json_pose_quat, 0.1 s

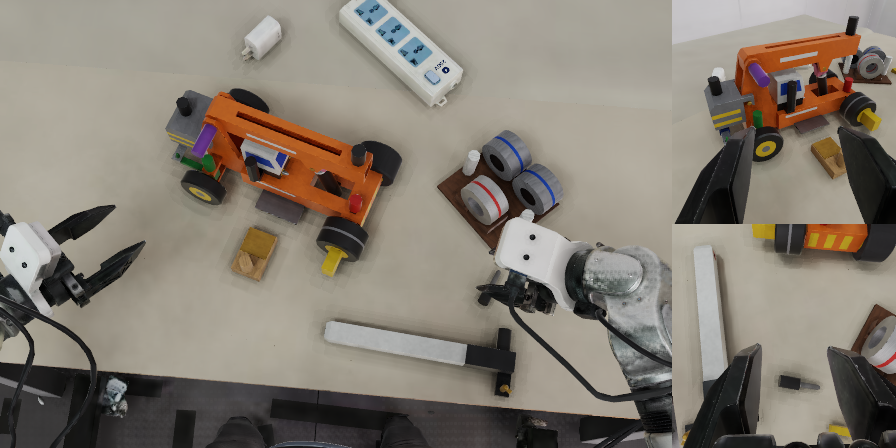R 301 -137 123, 17 64 -75, 98 -18 7, 36. L 277 248 161, 75 -63 -20, -64 -77 1, 48. Camera 60 -6 935, 32 5 -95, 15 -99 0
{"right": {"position": [0.301, -0.137, 0.123], "rotation": [0.201, -0.709, -0.609, -0.294], "gripper": 0.036}, "left": {"position": [0.277, 0.248, 0.161], "rotation": [0.217, 0.728, -0.262, 0.595], "gripper": 0.048}}

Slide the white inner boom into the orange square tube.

{"right": {"position": [0.258, -0.162, 0.095], "rotation": [0.180, -0.702, -0.649, -0.233], "gripper": 0.037}, "left": {"position": [0.275, 0.254, 0.162], "rotation": [0.211, 0.729, -0.263, 0.596]}}
